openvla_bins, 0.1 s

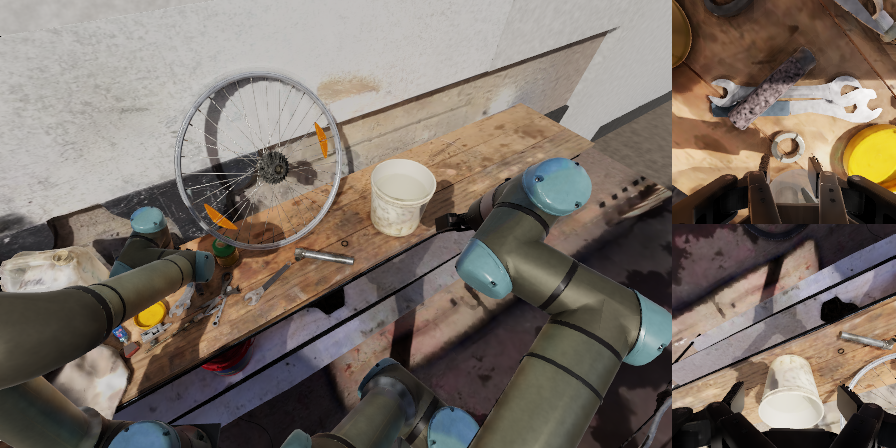R 277 9 722, -2 18 98, -100 4 -3, 87. L -535 170 1055, -22 58 78, -22 75 -62, 40. Camera 980, 1 -63 -77

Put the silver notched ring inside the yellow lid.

128 128 128 128 128 128 254 128 132 132 128 128 128 156
